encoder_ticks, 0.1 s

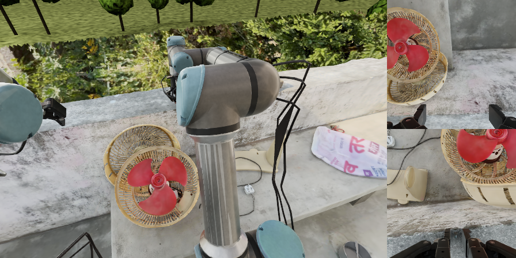R joints 90 -60 71 -101 -91 2, 698 -122 397, 0 -1 -100, 4 100 -1, 20. L joints 72 -125 113 -103 -82 -17, 374 307 600, 44 0 -90, -1 100 0, 88. Camera -121 -1 937, 74 -17 -65, -23 -97 0
3068,1362,2854,901,1018,2071,20,2871,621,3333,880,1109,1858,88

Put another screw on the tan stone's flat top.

3068,1365,2859,896,1018,2071,20,2871,621,3333,880,1109,1858,88
